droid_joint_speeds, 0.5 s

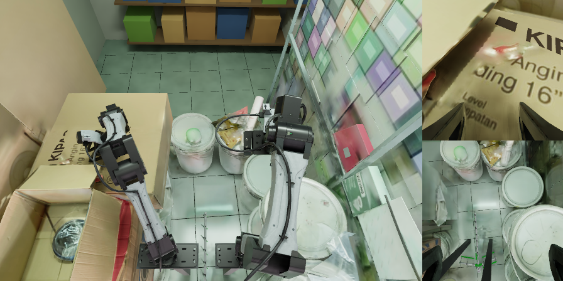R joints -12 76 98 -84 -6 -10, 273 -173 445, 47 0 -88, 0 -100 0, 98. L joints 25 136 113 -67 -58 -91, 352 461 232, -37 76 -53, 90 44 0, 50. Camera -94 1 1041, 54 -2 -84, -1 -100 2

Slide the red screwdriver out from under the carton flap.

[0.00, 0.00, 0.00, 0.00, 0.00, 0.00, 0.00, -0.27, -0.49, -1.03, 0.79, -0.23, 0.28, 0.55]
